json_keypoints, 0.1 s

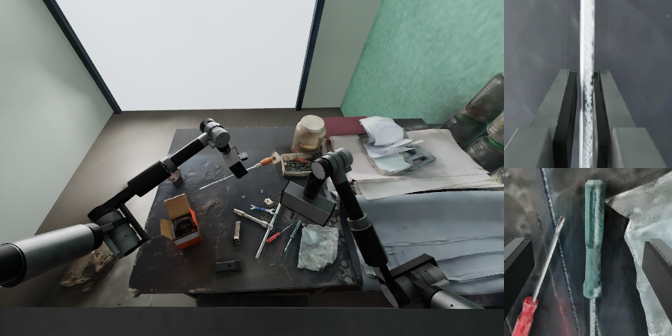R 448 -163 61, 0 0 -100, -54 -84 0, 47. L 667 47 60, 15 -30 -94, -89 -45 1, 6. Base. Head 0 51. Camera 146 1 742, 62 0 -78, 0 -100 0
{"right": {"points": [448.8, -163.0, 181.2, 466.4, -135.0, 61.1, 430.5, -191.4, 61.3]}, "left": {"points": [649.6, 83.2, 173.3, 655.4, 40.8, 60.5, 679.0, 52.6, 60.3]}, "base": [0.0, 0.0, 0.000], "head": [0.000, 0.898]}

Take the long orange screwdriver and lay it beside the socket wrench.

{"right": {"points": [444.5, -161.3, 178.0, 455.4, -143.4, 58.0, 432.8, -179.2, 58.1]}, "left": {"points": [650.7, 82.5, 171.8, 660.0, 41.2, 59.1, 677.9, 50.1, 59.0]}, "head": [0.000, 0.897]}
